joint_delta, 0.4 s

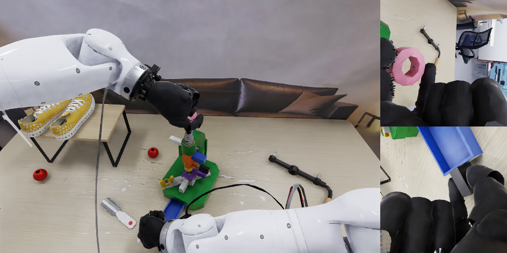R joints -38 -66 -17 -98 -88 1 20, 323 80 16, 30 -14 -94, -46 -89 -1, 12, tips -36 -138 192, -17 -150 189, -42 -128 96, -29 -131 86, -8 -124 83. L joints -7 -55 12 -79 106 -15 64, 498 -11 345, 54 -32 -78, -49 -87 1, 43, tips -25 123 204, -15 174 190, -28 134 93, -16 135 89, 2 128 78. Camera 83 -17 686, 72 1 -69, 1 -100 -1

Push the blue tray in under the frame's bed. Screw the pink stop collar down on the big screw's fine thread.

R508509505510508492482488t500500500r500500500 L500500500500500500500457t500500500i500500500m500500500r500500500
